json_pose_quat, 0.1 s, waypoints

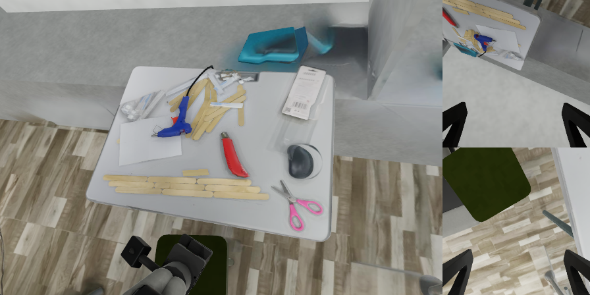R 391 -157 134, 13 15 -98, 93 -36 7, 90. L 318 274 314, 70 -20 -69, -10 92 -37, 89. Camera 436 -351 729, 35 26 -90, 19 -96 -20
{"right": {"position": [0.391, -0.157, 0.134], "rotation": [0.022, -0.818, -0.566, -0.097], "gripper": 0.090}, "left": {"position": [0.318, 0.274, 0.314], "rotation": [0.361, -0.117, 0.911, -0.159], "gripper": 0.089}}

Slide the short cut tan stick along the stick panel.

{"right": {"position": [0.403, -0.150, 0.132], "rotation": [0.027, -0.825, -0.555, -0.103], "gripper": 0.089}, "left": {"position": [0.325, 0.275, 0.312], "rotation": [0.365, -0.132, 0.904, -0.180]}}
